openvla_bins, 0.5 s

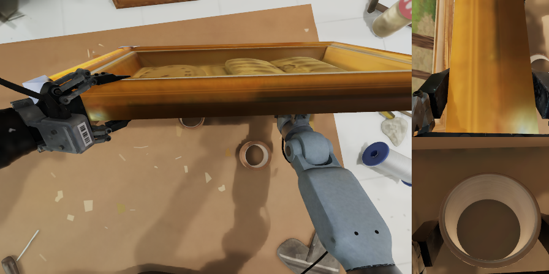R 234 -163 700, -6 -66 75, 100 -8 1, 81. L -133 -70 340, 62 -41 67, 3 86 50, 66. Camera 701, 1 -8 -100

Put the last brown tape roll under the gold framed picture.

127 128 128 128 128 128 254 128 128 128 128 128 128 70
